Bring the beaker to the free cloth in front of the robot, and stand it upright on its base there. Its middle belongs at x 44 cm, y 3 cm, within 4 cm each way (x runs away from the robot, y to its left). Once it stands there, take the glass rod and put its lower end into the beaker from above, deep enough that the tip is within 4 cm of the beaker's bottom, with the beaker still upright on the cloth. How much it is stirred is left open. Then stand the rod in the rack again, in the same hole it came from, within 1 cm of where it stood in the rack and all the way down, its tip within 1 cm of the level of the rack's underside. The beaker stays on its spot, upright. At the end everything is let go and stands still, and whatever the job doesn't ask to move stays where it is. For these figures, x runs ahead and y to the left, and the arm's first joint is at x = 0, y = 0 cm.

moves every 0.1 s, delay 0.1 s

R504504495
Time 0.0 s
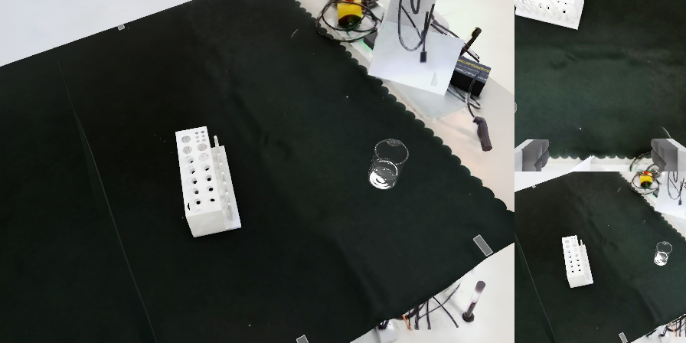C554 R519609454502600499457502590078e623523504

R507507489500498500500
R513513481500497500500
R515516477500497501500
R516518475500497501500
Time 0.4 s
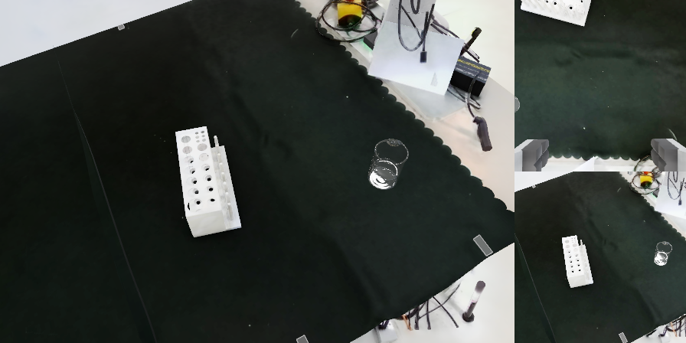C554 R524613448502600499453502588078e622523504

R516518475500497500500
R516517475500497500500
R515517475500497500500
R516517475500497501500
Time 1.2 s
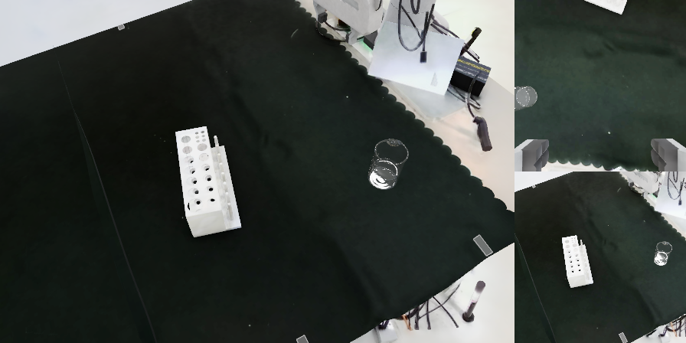C554 R537626428502600500445501584078e614520500

R516517475499497500500
R516517475500497500500
R516518475500497500500
R516517474500497501500
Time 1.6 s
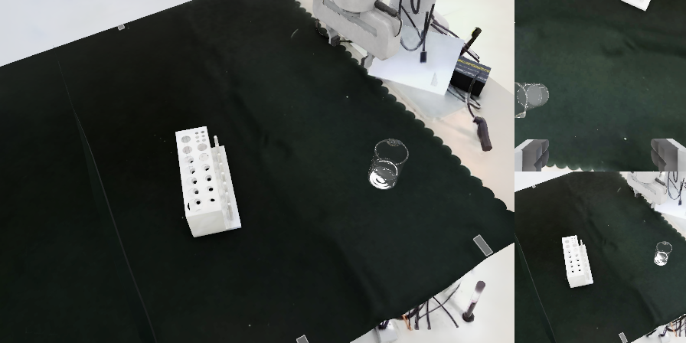C554 R544634418501600500441501581078e608518494

R516517475500497500500
R516517475500497500500
R515517475500497500500
R516517475500496501500
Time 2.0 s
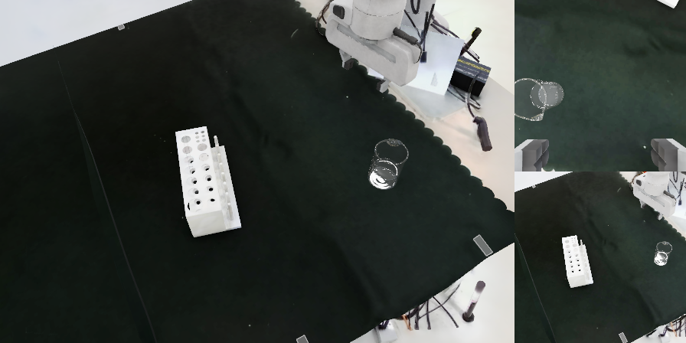C554 R551641408501600500437501578078e601517486

R516517475500496501500
R516517475500497500500
R515517475500497500500
R514515476500497500500
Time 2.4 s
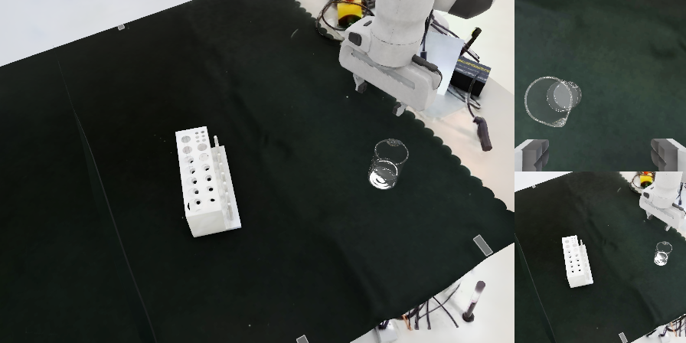C554 R558648398501600500433501574078e593518477

R512514480500498501500
R509511485501498501500
R508509487
R507506489500499500500
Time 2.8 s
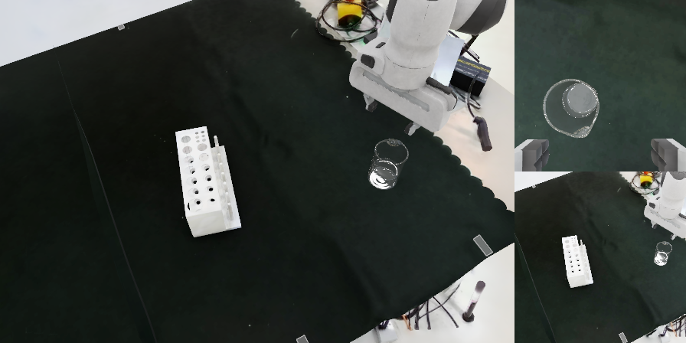C554 R563653390500600500430500572078e587520469

R505505491
R504505493
R504505493500499500500
R503504494
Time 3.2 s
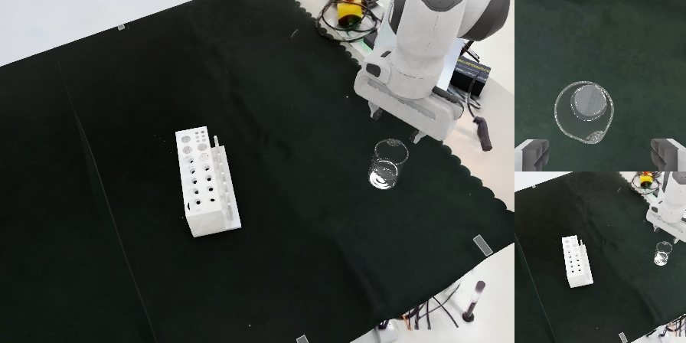C554 R565655388500600500429500571078e584521466

R503503495
R503504495500499500500
R504504495
R501503497
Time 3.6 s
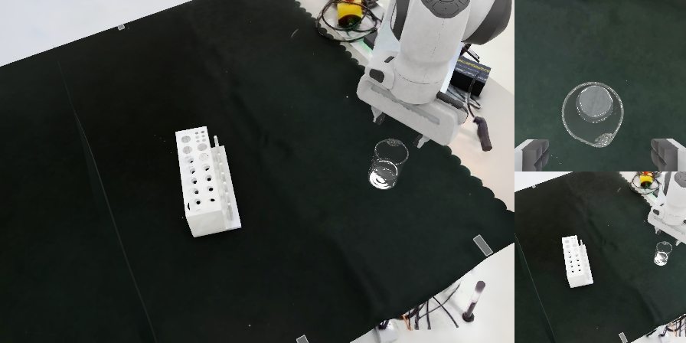C554 R566656386500600500429500570078e583522464

hold
hold
hold
hold
R497505494
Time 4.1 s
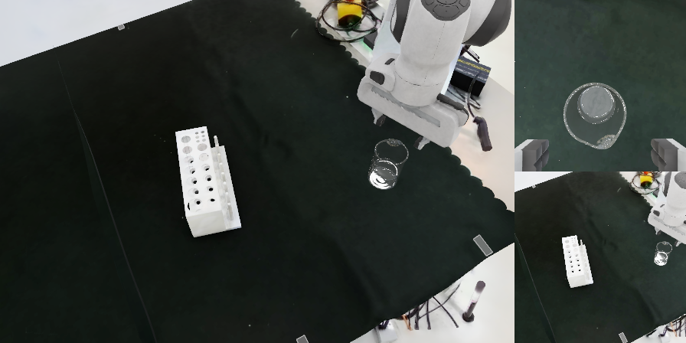C554 R566656385500600500429500570078e582522463

R495510489
R494519488
R495522491
R497518495
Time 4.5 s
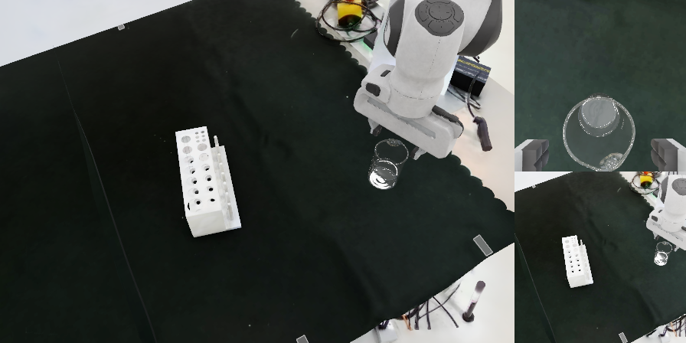C554 R564662382500600500429500570078e577525458

R498513497
R499511499
R501511500
R500510499
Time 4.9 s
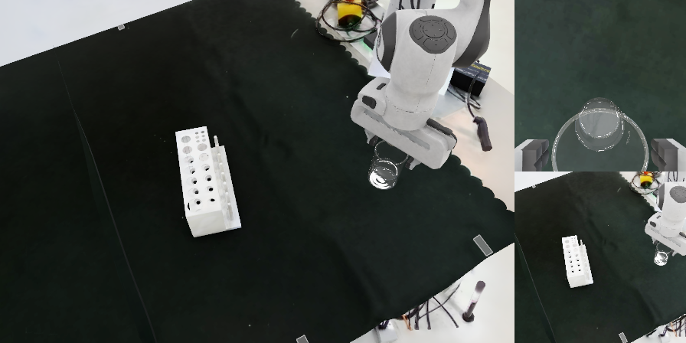C554 R564668381500600500428500570078e573528453

R499507499
R500505499
R500506500
R500506499
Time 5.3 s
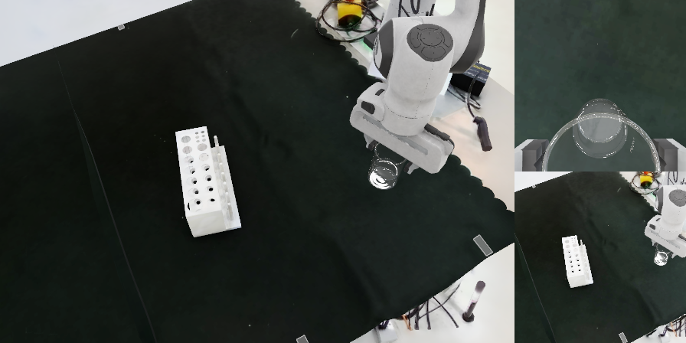C554 R564671381500600500428500570078e572530451

R499507499
R500504499500500500495
R500500500500500500495
R500499500500500500493
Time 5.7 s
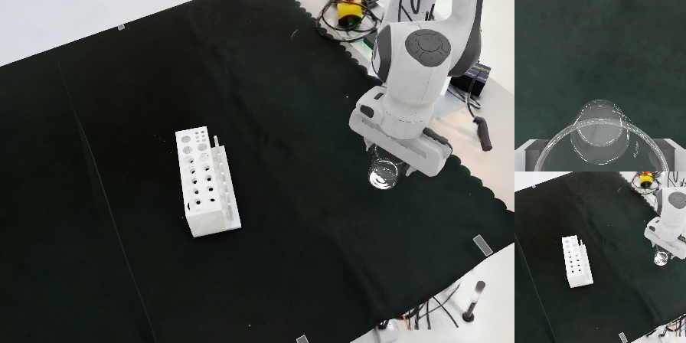C554 R564673381500600500428500570072e571531449

R500499500500500500493
R500499500500500500495
R500499500500500500493
R500499500500500500495
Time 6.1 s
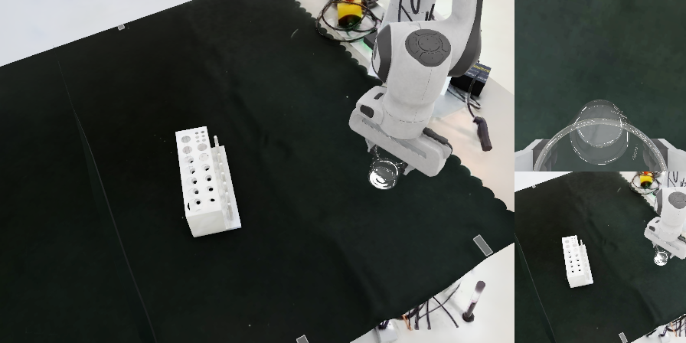C554 R564673381500600500428500570066e571531449

R500499500500500500495
R500499500500500500506
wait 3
R500493500
R499485501500502500500
R492478507500505500500
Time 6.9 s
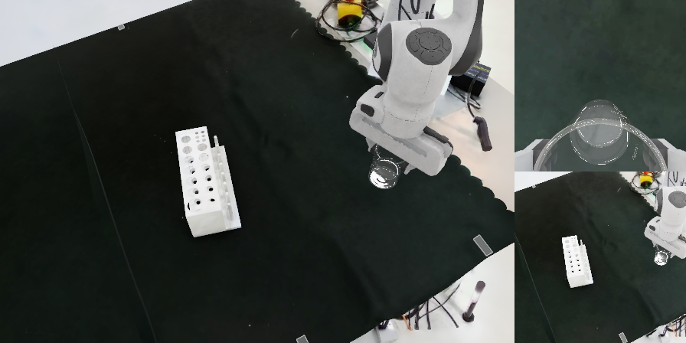C554 R564671381500600500429500570066e572530451

R485477513500506500500
R478487519500506500500
R476496521500507500500
R475502521500506500500
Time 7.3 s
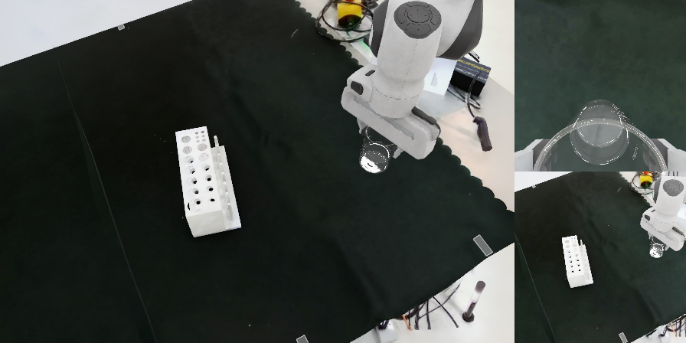C554 R556664388500600501437500578066e575525459

R474500520499505500500
R474499520499505500500
R475500520500505500500
R475501520500505500500
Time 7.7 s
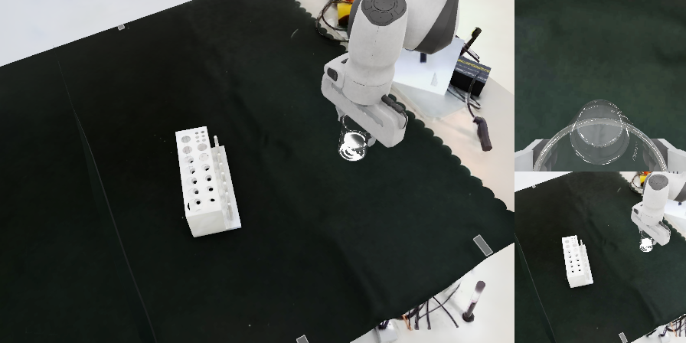C554 R546664396500600500443500582066e573524462

R474500520500505500500
R474499520499505500500
R474500520499505500500
R475500520500506500500
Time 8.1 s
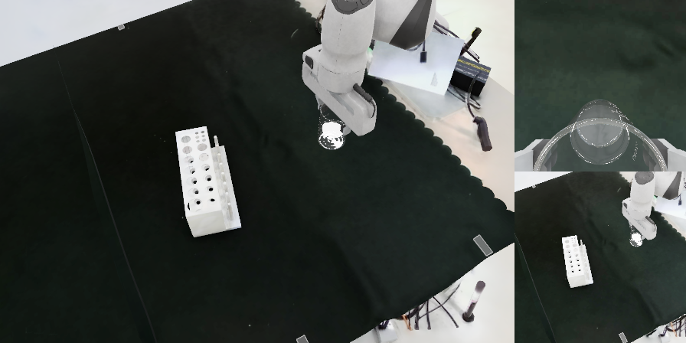C554 R535664404500600500449500586066e572524465

R475500521500506501500
R474500520500505501500
R474500520500505500500
R474501520500505500500
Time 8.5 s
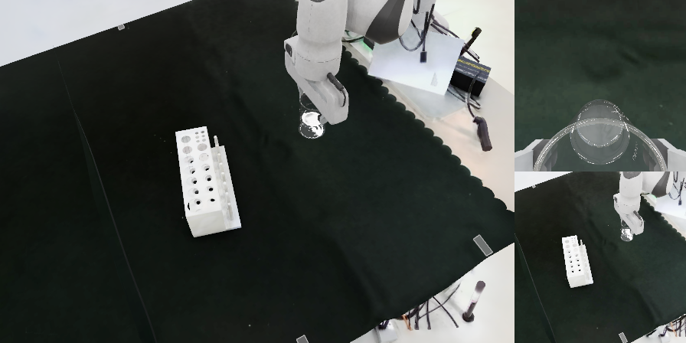C554 R523664414500600500458500591066e569523468

R474501520500505500500
R474501520500505500500
R473501520500505500500
R473501519500505500500
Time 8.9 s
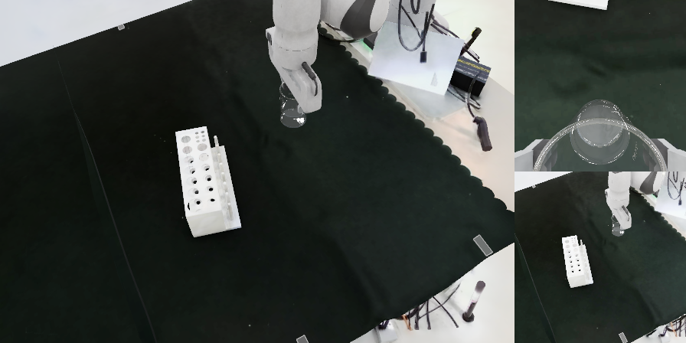C554 R514664422500600500465500594066e567524471

R474501519500505500500
R476504518500505500500
R480507515500505500500
R485508510500505500500
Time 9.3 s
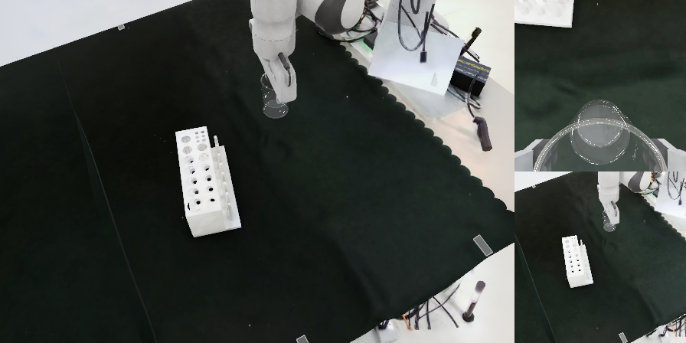C554 R503665431500600500473500596066e562525472

R490510505500503500500
R494511502500502500500
R496512501
R496510501500502501500
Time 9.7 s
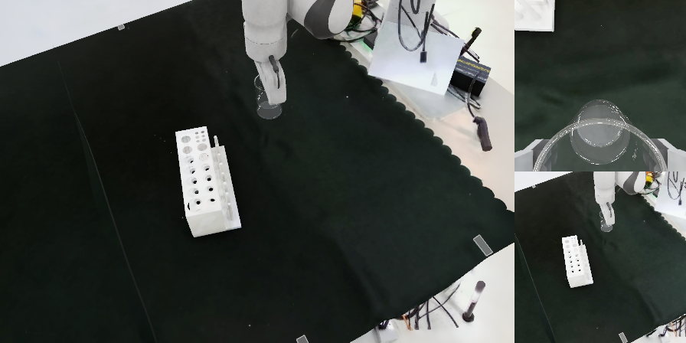C554 R500668433501600500477500597066e559527472

R496507502
R497506501
R498507500500501500500
R498508499
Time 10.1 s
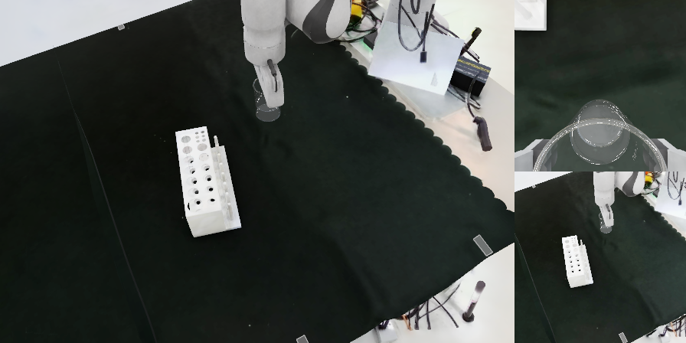C554 R500671433500600500479500598066e556529470

R499507499
R499504500
hold
hold
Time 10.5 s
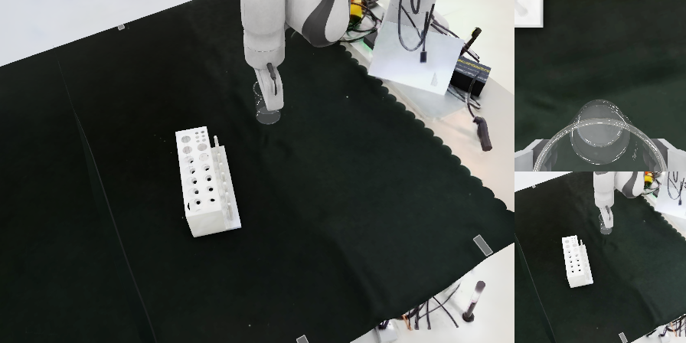C554 R500673433501600500479500598066e555530470

hold
hold
R499501500500501500514
R499501500500501500512
R499500500500500500509
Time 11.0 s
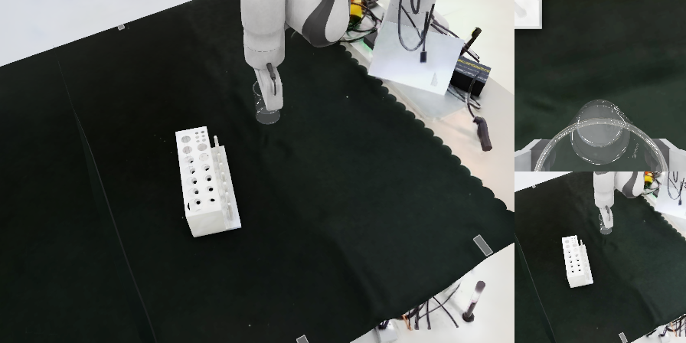C554 R499673433500600500480500598073e555530470

R500501500
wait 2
R500493500
R500486500
R501468499
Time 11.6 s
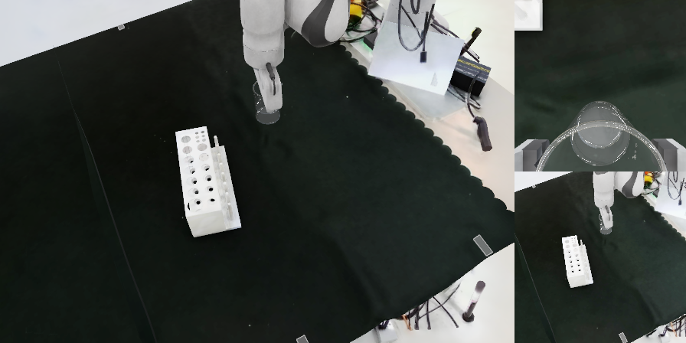C554 R499671433500600500480500598078e558528471

R502457499
R499458491
R495468484
R491483474500500500490
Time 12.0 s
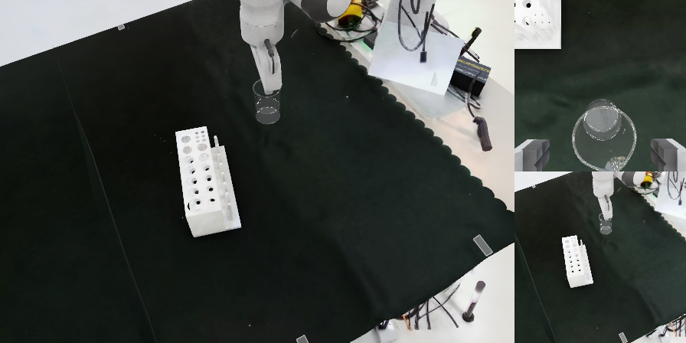C554 R498656431499600500479500598078e567523475

R490488472500501501490
R490492471500500501495
R489492471
R488491471500500500491
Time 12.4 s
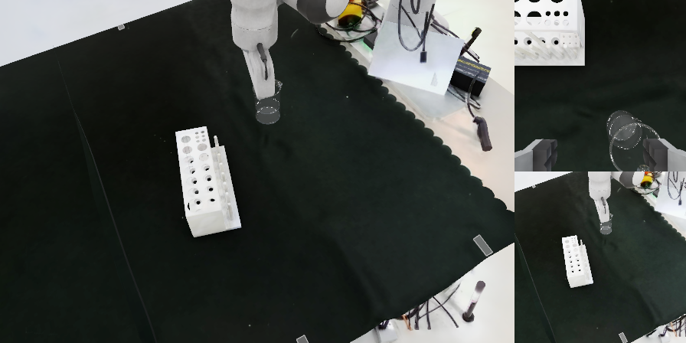C554 R494651419498600499479500598062e566524472

R488491471
R489492471500501500492
R488492471500501501495
R489492471500500501493
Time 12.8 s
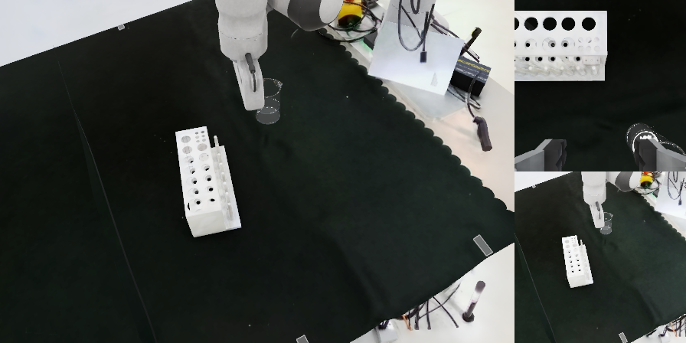C554 R489647407497600499480501598050e562526468

R490492471
R490492473501500500491
R490493477
R493495482
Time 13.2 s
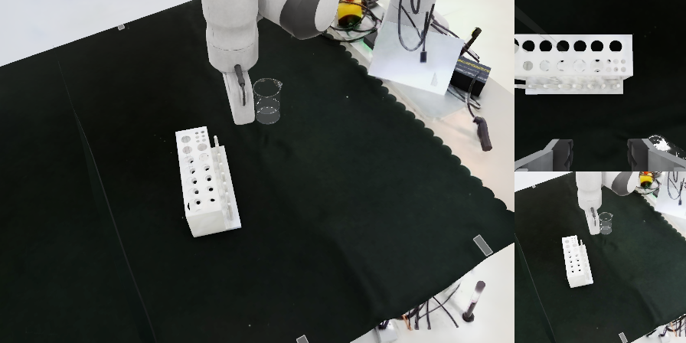C554 R484643395496600499479500598040e559529464

R494496486
R495496489
R497497491
R498498493500500501500
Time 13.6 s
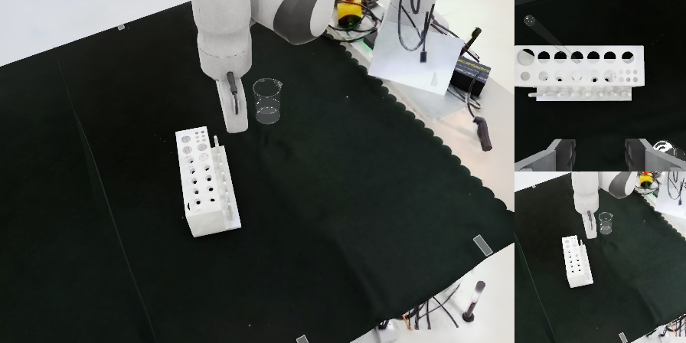C554 R482642389496600499479500598038e557531462

R498498493
R498498494
R498498495500501500495
R498498494500501499495
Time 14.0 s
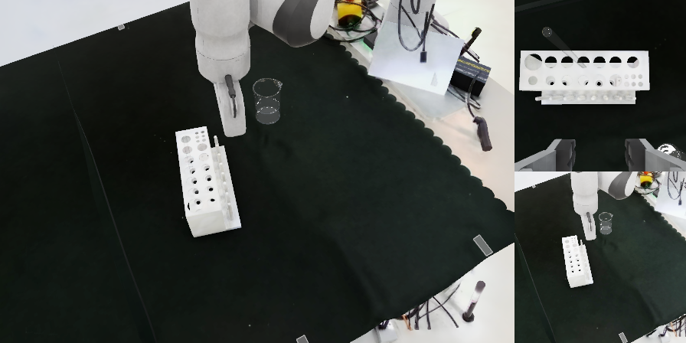C554 R481641387495600499480500598037e556532461

R498498495
R499499497500500500505
hold
hold
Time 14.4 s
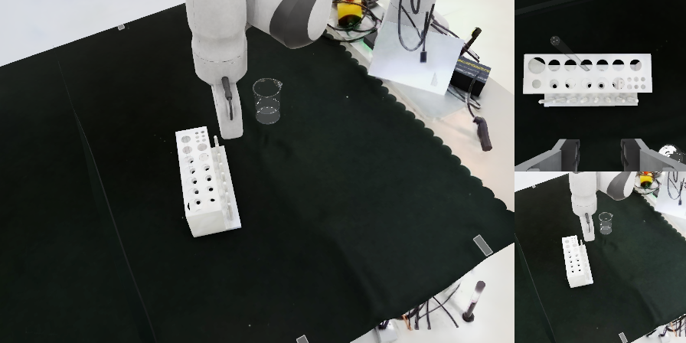C554 R480641385495600499480500598032e556533460

hold
hold
R496502496
R491505491501500500500
R483509483503500500495
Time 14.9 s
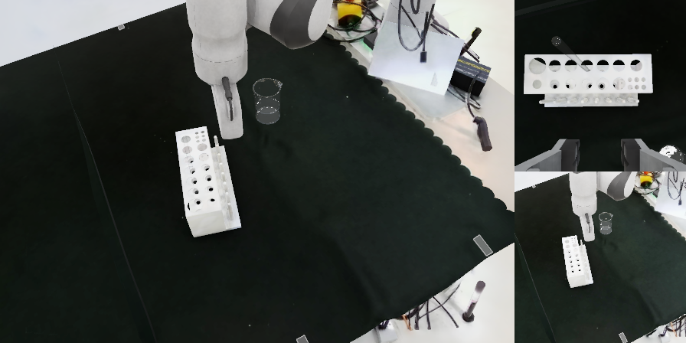C554 R479641384494600499480500598032e555534459

R478511479504500500495
R476509480504500501494
R478506485
R483504489502500500500
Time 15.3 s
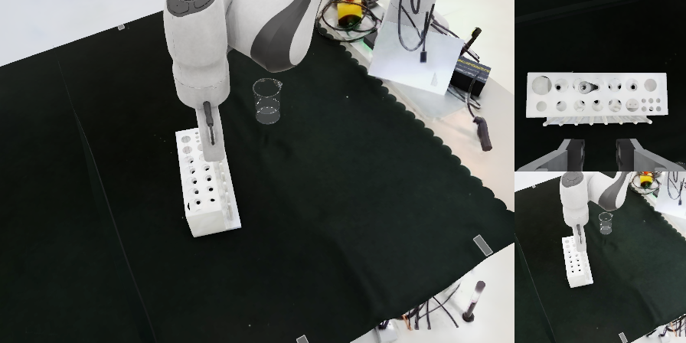C554 R471645377494600503480495598024e549541453

R486502492501499500495
R487501495501499500495
R489500497
R491500497
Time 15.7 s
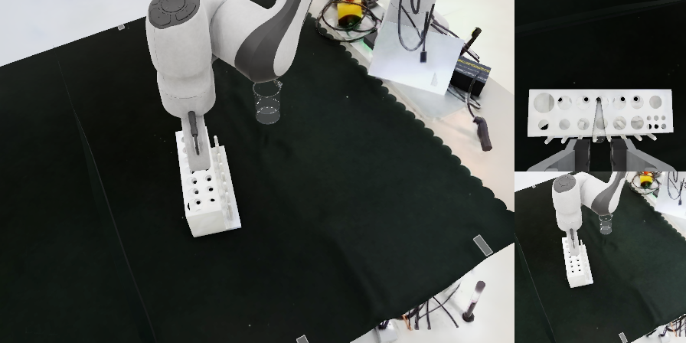C554 R466646374493600505479494598016e545546450

R493501497
R494501498
R494500498
R493499498
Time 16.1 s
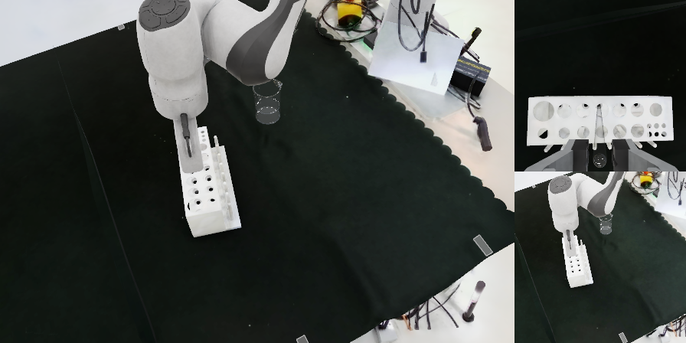C554 R463646373493600505479494598018e544548449

R494500498
R496501499500500499495
R499501500500500499495
R500500500500500499494
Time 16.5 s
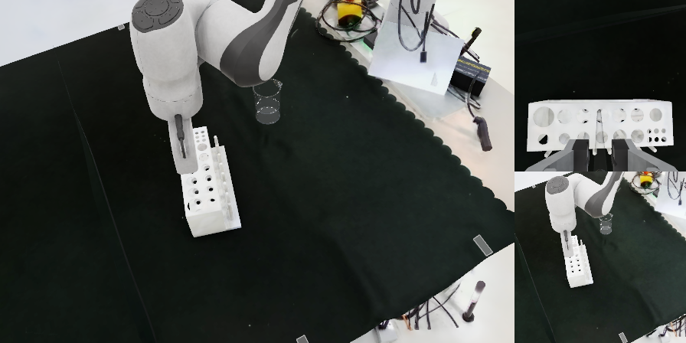C554 R461646373493600505479493598012e543549449

R500500500499500499495
R500500500499500499495
R500500500500500500495
R500500499500500500495
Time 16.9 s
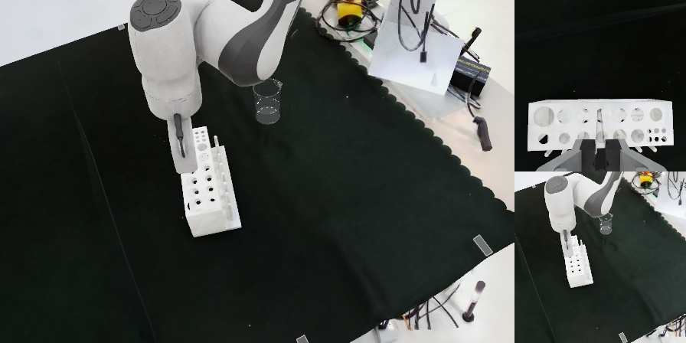C554 R461646373494600505479494598007e543549449

R500500499500500500495
R500500500500500500507
hold
hold
hold
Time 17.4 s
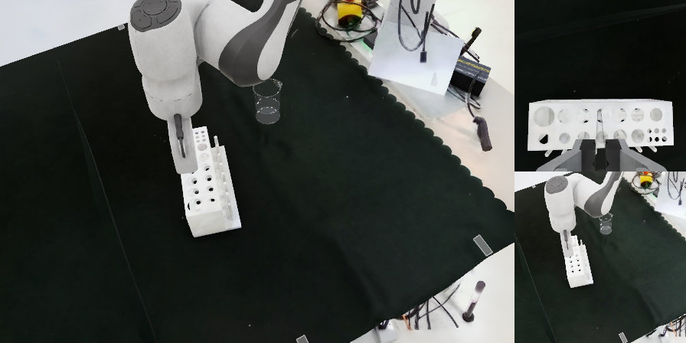C554 R461646373494600505479494598007e543549449

R500493500
R500486500
R500466500
R501453501
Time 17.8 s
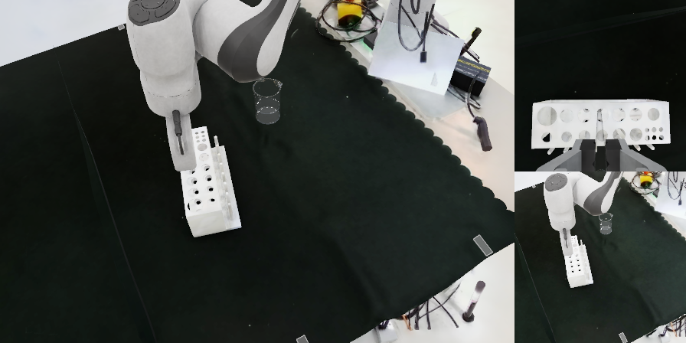C554 R461642373493600505479494598007e544548450

R502445501
R502447502
R506460509
R511469516
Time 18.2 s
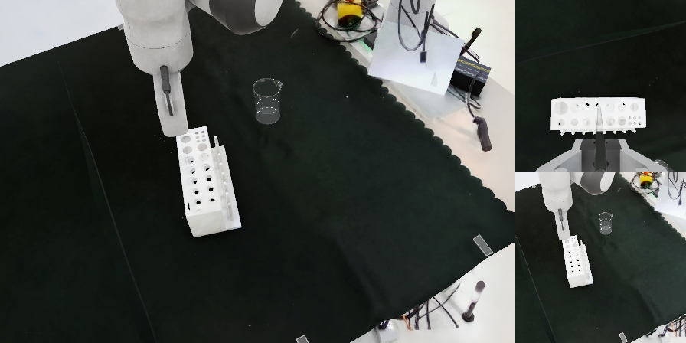C554 R461618374494600505479494598007e550540454

R517485524
R520494527
R521501529
R520501529
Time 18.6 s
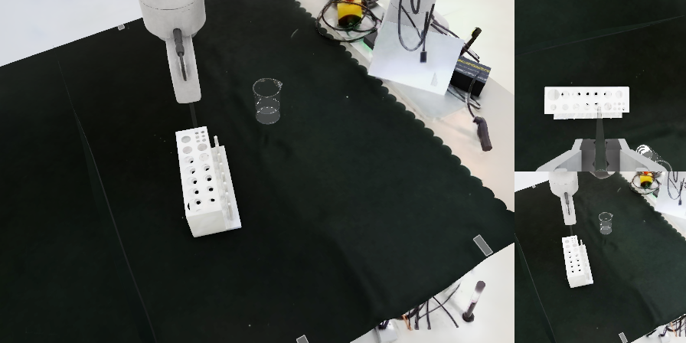C554 R468613383494600505479493598007e556533460

R520500528
R520500528
R520500528
R520500529
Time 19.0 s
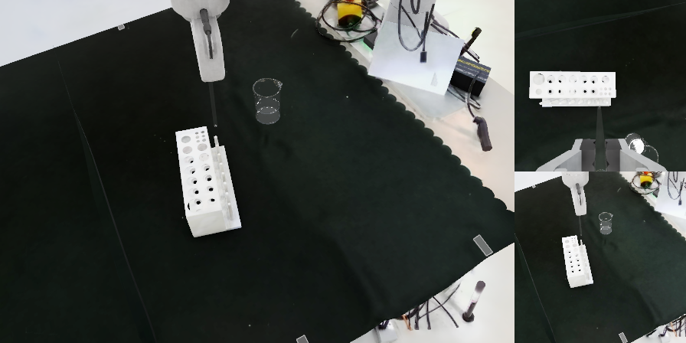C554 R476614394494600505479493598007e565526467

R520500529
R520500529
R520500528
R520500528
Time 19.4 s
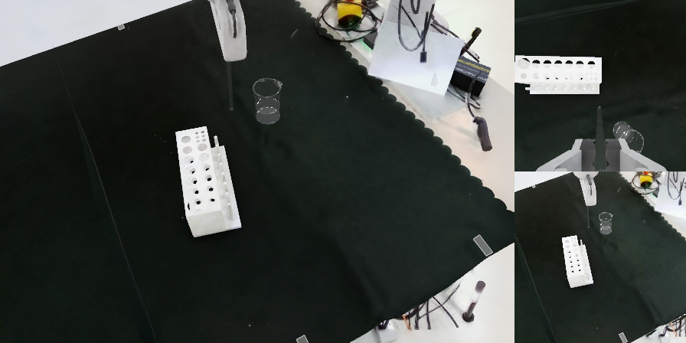C554 R484613406494600505479493598007e574521474

R520500529
R519500529
R519500529
R520500528
